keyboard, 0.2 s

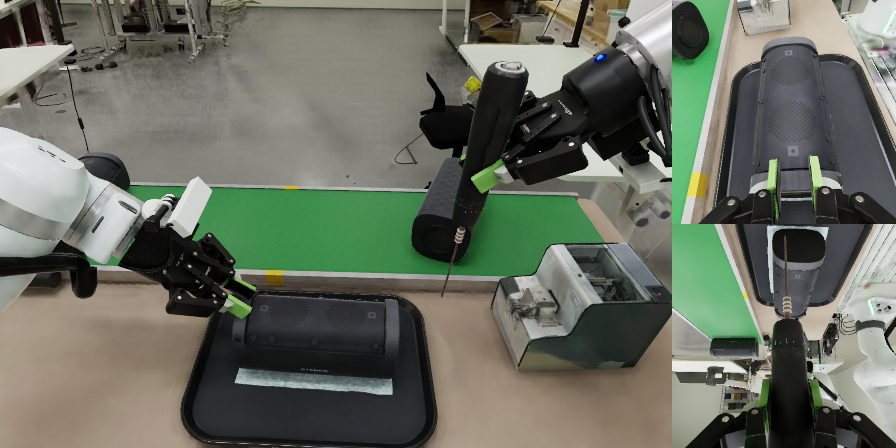R 160 252 422, -77 64 0, 0 1 -100, 37. L -126 461 418, 77 63 -6, -8 0 -100, 30. Camera 576, 1 62 79, 100 -1 0

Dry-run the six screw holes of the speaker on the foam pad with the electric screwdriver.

R> d28 w4 x37
